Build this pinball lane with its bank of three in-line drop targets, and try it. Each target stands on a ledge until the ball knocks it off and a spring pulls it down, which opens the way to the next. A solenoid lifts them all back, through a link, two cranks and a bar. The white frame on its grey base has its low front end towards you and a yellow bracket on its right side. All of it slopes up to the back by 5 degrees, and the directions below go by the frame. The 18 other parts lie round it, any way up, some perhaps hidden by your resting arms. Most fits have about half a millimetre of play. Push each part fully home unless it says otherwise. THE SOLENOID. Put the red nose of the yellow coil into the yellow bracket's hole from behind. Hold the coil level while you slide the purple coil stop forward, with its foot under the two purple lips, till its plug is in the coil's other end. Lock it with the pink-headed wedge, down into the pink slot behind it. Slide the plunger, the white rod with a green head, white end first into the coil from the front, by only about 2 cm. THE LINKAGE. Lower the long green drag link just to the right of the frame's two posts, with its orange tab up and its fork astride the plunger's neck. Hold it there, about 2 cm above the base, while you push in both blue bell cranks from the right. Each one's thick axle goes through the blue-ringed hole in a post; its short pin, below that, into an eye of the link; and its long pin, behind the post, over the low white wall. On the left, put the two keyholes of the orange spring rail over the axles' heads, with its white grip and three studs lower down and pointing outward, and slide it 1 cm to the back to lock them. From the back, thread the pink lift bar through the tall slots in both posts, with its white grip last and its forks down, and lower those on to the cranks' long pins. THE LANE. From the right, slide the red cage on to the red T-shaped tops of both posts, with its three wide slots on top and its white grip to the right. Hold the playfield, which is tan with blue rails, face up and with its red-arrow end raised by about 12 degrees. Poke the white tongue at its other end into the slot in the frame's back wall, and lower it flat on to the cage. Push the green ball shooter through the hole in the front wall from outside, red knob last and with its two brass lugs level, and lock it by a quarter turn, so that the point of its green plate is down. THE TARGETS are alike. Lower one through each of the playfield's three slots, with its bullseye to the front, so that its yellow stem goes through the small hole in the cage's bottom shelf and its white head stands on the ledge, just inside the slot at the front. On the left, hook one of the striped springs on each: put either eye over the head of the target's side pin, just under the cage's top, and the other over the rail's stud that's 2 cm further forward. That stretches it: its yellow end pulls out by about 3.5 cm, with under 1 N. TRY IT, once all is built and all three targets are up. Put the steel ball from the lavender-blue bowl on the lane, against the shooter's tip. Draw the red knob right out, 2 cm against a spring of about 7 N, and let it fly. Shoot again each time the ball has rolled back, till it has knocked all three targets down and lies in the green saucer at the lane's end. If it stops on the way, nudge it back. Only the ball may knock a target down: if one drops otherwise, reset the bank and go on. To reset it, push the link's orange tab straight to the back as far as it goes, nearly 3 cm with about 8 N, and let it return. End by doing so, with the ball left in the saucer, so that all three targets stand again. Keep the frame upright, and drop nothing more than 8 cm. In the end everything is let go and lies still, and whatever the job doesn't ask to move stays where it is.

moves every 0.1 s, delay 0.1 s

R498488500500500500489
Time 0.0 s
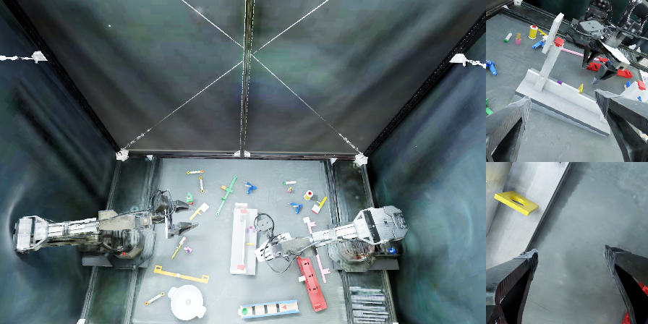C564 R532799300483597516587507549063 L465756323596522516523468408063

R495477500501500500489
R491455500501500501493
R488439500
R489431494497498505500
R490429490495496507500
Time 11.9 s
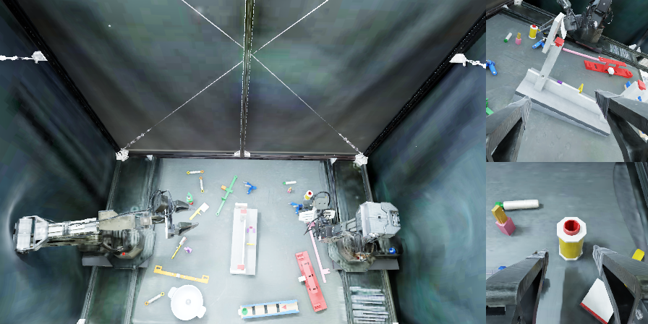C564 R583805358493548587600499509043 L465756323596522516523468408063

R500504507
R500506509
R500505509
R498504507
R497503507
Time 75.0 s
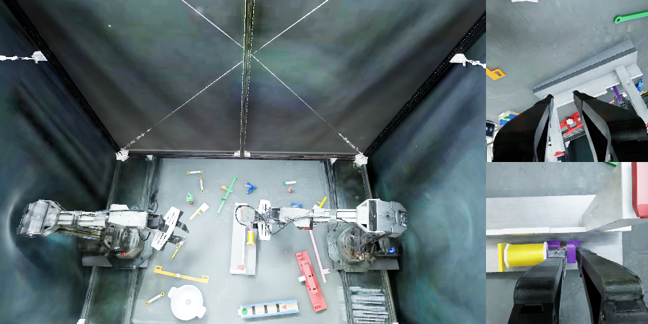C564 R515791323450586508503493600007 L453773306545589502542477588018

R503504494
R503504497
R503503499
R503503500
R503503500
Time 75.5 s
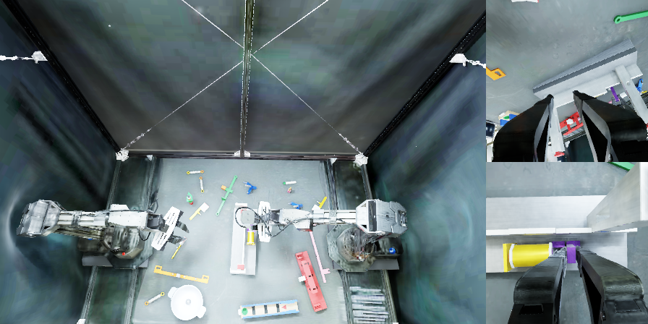C564 R515792322450586507502493600007 L453773306545589502542477588018

R503503500
R503503500
R503503500
R502502500
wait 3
R501501500
R502501500499501499494
hold
hold
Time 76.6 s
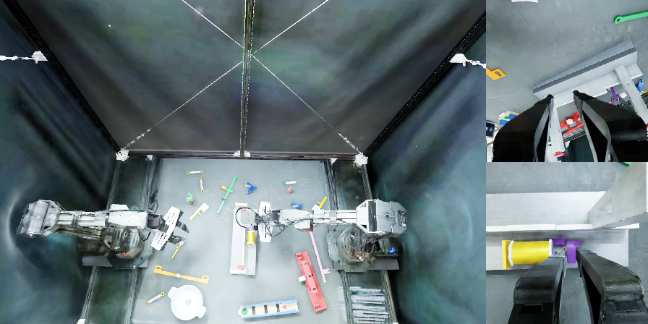C564 R516792322451587507502493600007 L453773306545589502542477588018

hold
hold
R499500499
R499500497
R499500495
R499501493
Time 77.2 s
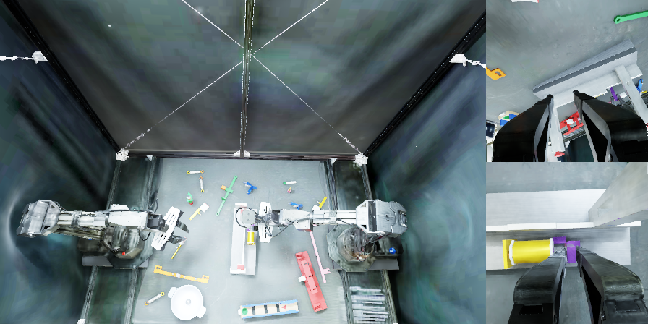C564 R516793321451587507503494600007 L453773306545589502542477588018

R499501494
R499500496
R500500497
hold
hold
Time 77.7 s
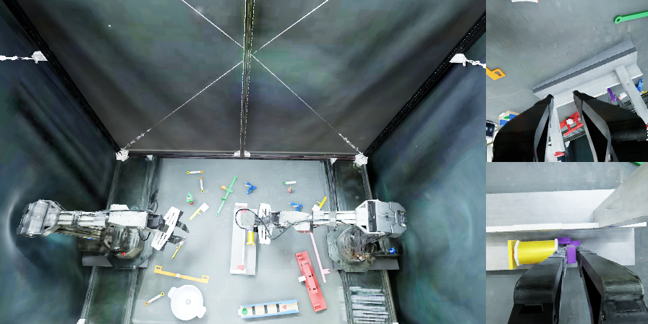C564 R516793320451587507503494600007 L453773306545589502542477588018

R500500497500498500494
R500500494
R500500492
R499500491501497500494
R499500492
R500500492
R500500492
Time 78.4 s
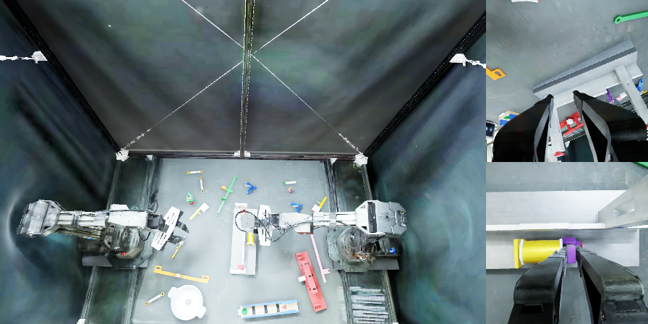C564 R516793318451587507502493600007 L453773306545589502542477588018

R499500492
R500500493
R500500492
R500500492
R500500494
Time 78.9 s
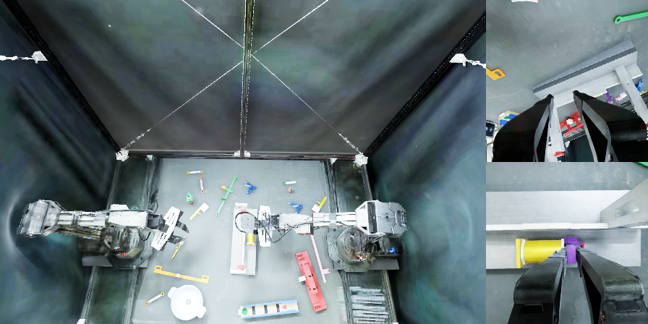C564 R516793318451587507501493600007 L453773306545589502542477588018

R499499495
R499499496
R499499496
R499499496
R500500497
R500500498
R500499498
R500499498
R500499498
R500499498
R500499498
R500499498
R500499498
R500499498
R500500500500499501514
R500499502500499500512
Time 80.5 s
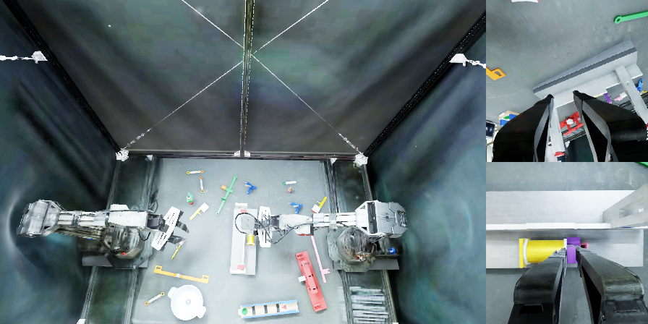C564 R516793317451587506501493600008 L453773306545589502542477588018

R499498502500500500509
R499498505
R499498506
R498498506
R498498506
R498498506
R498498506
R498498506
R498498506
R498498504
R498498504
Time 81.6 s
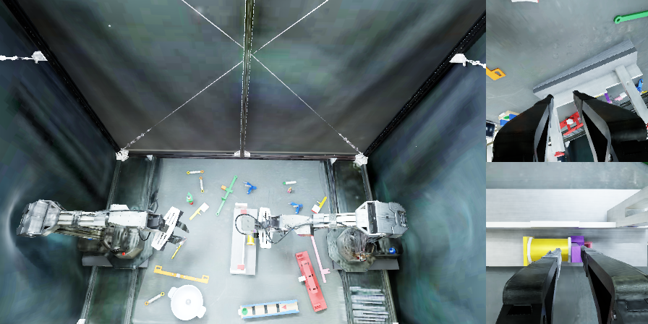C564 R516793316452587506499493600018 L453773306545589502542477588018

R499499503
R499499503
R499499503
R499499502
R499499502
R499499502
R499499502
R499499502
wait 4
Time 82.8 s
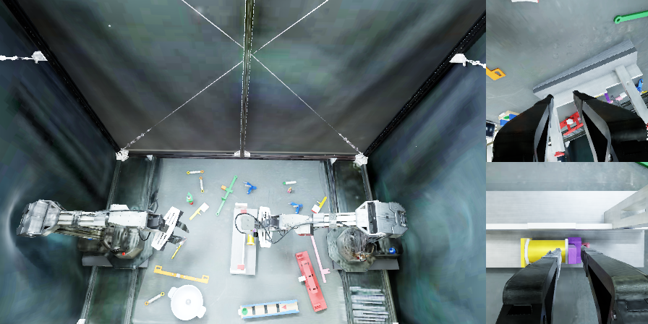C564 R516793317451587506500493600018 L453773306545589502542477588018

hold
hold
hold
R503496499500500500521
R506491499500499500521
R511481498500499501512
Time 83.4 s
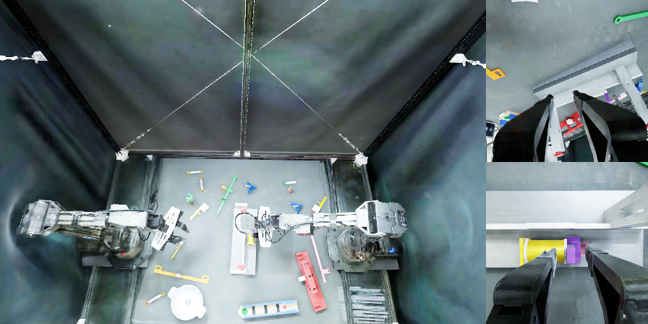C564 R516792317452587506500493600037 L453773306545589502542477588018

R515474498
R515476510502503502500
R515482523503507503500
R512489535505509505500
R511494541506510506500
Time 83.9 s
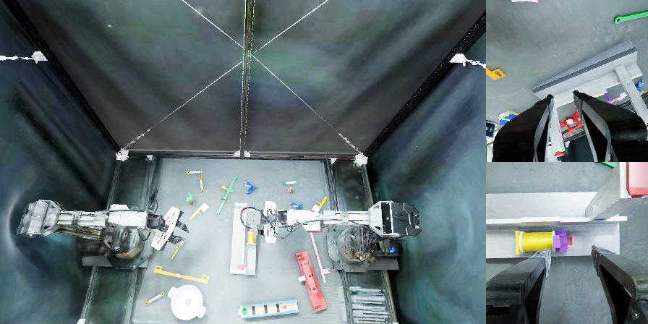C564 R520783322448585510504490599038 L453773306545589502542477588018

R508497537506509506500
R509497537506508506500
R510496537507508506500
R512496539506509507500
R514495539507508507500
